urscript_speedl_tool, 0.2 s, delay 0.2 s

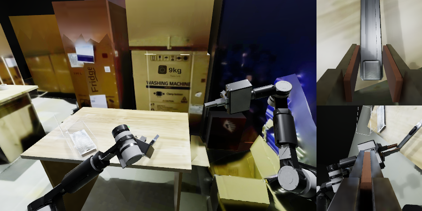R 215 288 592, -95 30 8, 31 90 30, 0. L -78 534 572, 17 82 55, 89 12 -44, 20. Base. Camera 601, 0 44 90, 100 1 0

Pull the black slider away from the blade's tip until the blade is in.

speedl(in_tool([0.000, 0.000, 0.000, 0.00, 0.00, 0.00]), a=5) # right
rq_move(255) # right
speedl(in_tool([0.080, 0.081, -0.037, -0.42, 0.22, 0.98]), a=5) # left
rq_move(255) # left
set_base([0.000, 0.000, 0.00])
